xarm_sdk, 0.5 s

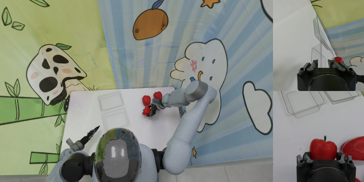R 414 -170 57, 8 45 -89, 98 -18 0, 71. L 295 240 83, 74 -57 -35, 11 -41 91, 31. Camera -44 -47 1294, 48 -3 -88, -5 -100 0
right.set_servo_cartesian([414.3, -170.0, 57.5, -179.7, -27.3, 79.7])
right.set_gripper_position(597)
left.set_servo_cartesian([294.9, 239.9, 83.4, 111.1, -13.8, 47.0])
left.set_gripper_position(258)

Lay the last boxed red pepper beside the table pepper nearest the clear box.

right.set_servo_cartesian([416.0, -170.3, 45.2, -180.1, -27.3, 80.2])
right.set_gripper_position(418)
left.set_servo_cartesian([283.5, 248.6, 102.4, 110.8, -13.8, 46.8])
left.set_gripper_position(267)
